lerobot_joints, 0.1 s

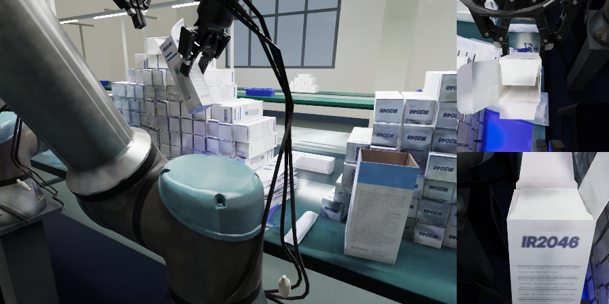R joints 88 -120 116 -86 -59 89, 286 -42 337, 2 52 -85, 100 -2 1, 48. L joints 37 -120 101 -87 -102 -144, 260 94 443, 0 -34 -94, -100 0 0, 6. Camera -245 -486 347, 80 53 -29, 55 -84 0
{"right_j1.pos": 88.2, "right_j2.pos": -120.5, "right_j3.pos": 116.4, "right_j4.pos": -86.1, "right_j5.pos": -58.6, "right_j6.pos": 89.2, "right_grip.pos": 55, "left_j1.pos": 37.4, "left_j2.pos": -120.4, "left_j3.pos": 101.1, "left_j4.pos": -87.0, "left_j5.pos": -101.8, "left_j6.pos": -144.2, "left_grip.pos": 6}

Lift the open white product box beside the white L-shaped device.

{"right_j1.pos": 88.8, "right_j2.pos": -120.1, "right_j3.pos": 115.1, "right_j4.pos": -84.1, "right_j5.pos": -59.9, "right_j6.pos": 88.7, "right_grip.pos": 54, "left_j1.pos": 37.4, "left_j2.pos": -120.4, "left_j3.pos": 101.1, "left_j4.pos": -87.0, "left_j5.pos": -101.8, "left_j6.pos": -144.2, "left_grip.pos": 7}
